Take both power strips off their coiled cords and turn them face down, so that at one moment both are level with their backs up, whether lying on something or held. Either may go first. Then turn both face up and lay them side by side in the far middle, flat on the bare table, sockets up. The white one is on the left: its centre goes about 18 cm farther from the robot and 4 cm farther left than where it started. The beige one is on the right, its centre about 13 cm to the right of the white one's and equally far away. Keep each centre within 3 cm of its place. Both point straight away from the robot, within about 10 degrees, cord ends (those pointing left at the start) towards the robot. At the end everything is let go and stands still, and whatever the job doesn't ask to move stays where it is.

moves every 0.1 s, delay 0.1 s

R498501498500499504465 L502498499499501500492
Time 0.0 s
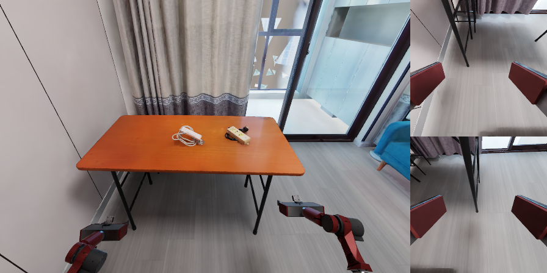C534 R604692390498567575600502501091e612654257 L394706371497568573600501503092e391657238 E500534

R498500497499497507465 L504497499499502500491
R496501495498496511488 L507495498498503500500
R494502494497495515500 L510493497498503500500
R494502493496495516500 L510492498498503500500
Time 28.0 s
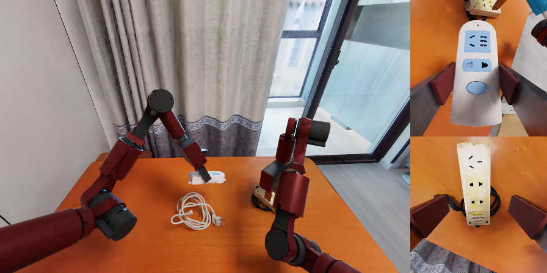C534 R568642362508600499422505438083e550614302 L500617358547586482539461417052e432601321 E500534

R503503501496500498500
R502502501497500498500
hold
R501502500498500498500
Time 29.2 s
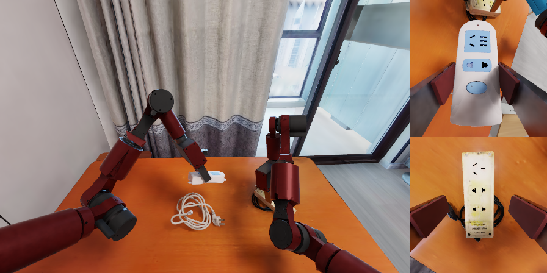C534 R569645363520597484424505436083e553612307 L500617358547586482539461417052e432601321 E500534

hold
hold
hold
R502505498500499500500
R503510496
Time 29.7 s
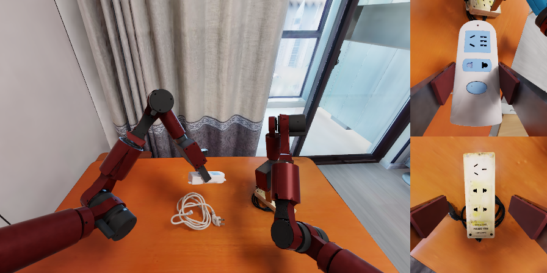C534 R569645363521597484423506436083e554612307 L500617358547586482539461417052e432601321 E500534

R503512497500499500500
R502512498
R502513499
R501513499
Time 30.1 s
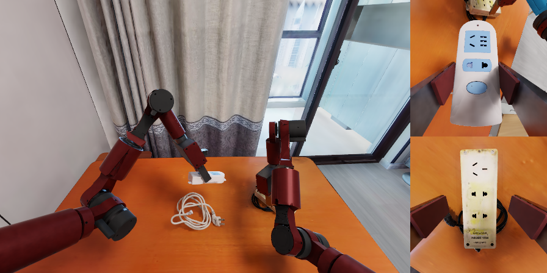C534 R571650362521597484424506435083e555616305 L500617358547586481539461417052e432601321 E500534

R501513499
R501512499
R501510500
R500507500
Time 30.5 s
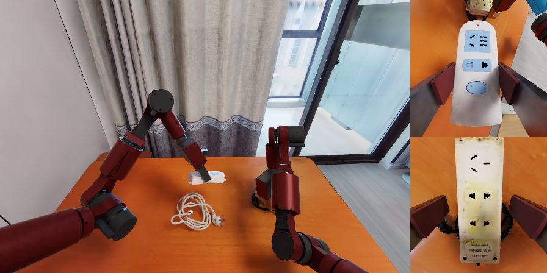C534 R571655362521597485424506435083e555618303 L500617358547586481539461417052e432601321 E500534

R500503500500499500460
R500501500500499500460
R500500500500500500460
R500500500500500500460
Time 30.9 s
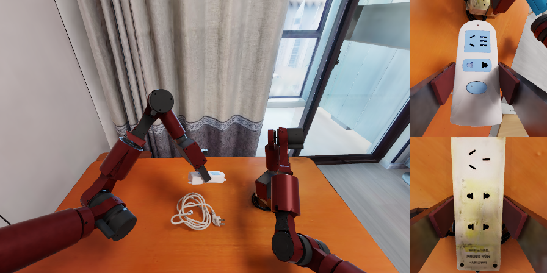C534 R571656362521597485425506435054e555618303 L500617358547586481539461417052e432601321 E500534

R500500500500500500460
R500500500500500500460
R500492500
R500483500
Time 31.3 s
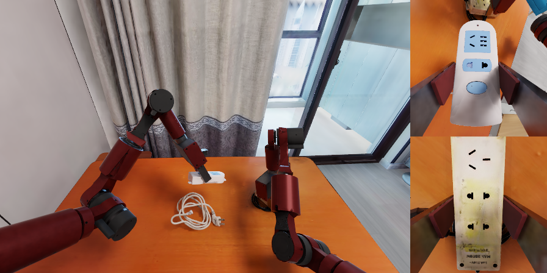C534 R571656361521596484425506434054e555618303 L500617358547586481539461417052e432601321 E500534

R500472499
R500463500
R500460501
R500460501
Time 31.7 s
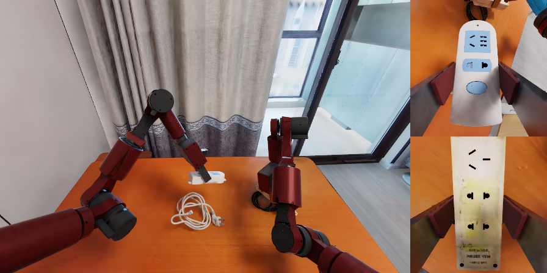C534 R571644361521596484425505434054e555613307 L500617358547586481539461417052e432601321 E500534

R501477501
R501494500e505499504
hold
hold
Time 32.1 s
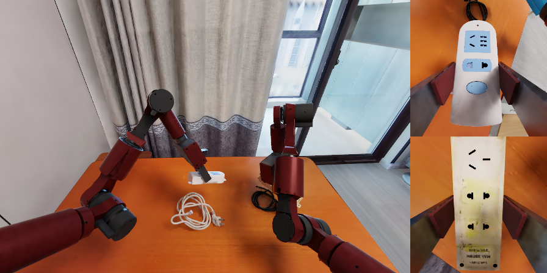C534 R571635362521597485425506434054e556609310 L500617358547586481539461417052e432601321 E500534

hold
hold
R500499502503500502490 L498500498497499499490
R501498504506500504490 L496499495493499498490
R503496507510499508490 L494497492489499497490
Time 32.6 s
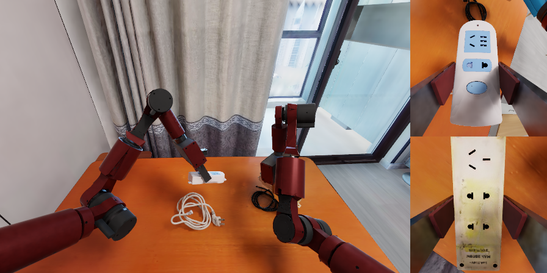C534 R571634362519597488425507435054e556610310 L500616358549585479539458418052e432601321 E500534

R504494509513499511490 L493496489486498496490
R504494509514500512490 L493495489484498496490
R504493509514500512490 L493495490484499496490
R504492509515499512490 L493494491484499496490
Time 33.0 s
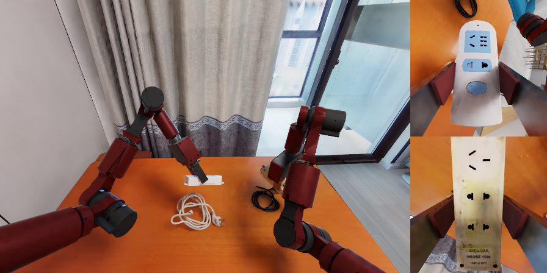C534 R573631366501600509424506435054e557613308 L497615353555574461537437432052e431601321 E500534

R504492509515499512490 L492494492484498496490
R503491509515499512490 L492494493484498495490
R503490508515499512490 L493494493484498495490
R503490508514500512490e505509495 L494493494484498496490
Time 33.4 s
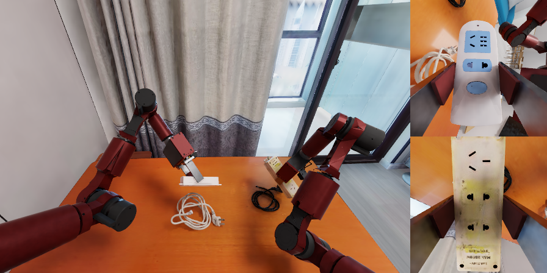C534 R574628370484595529424507436054e557616306 L494613350560561448535422449052e430601321 E500534

R502489508515500512490e504509495 L494492495484498496490
R502488508515499512490 L494492496484498495490
R502489507515499512490 L494492496484498495490
R502488507515499512490 L494492497484498496490
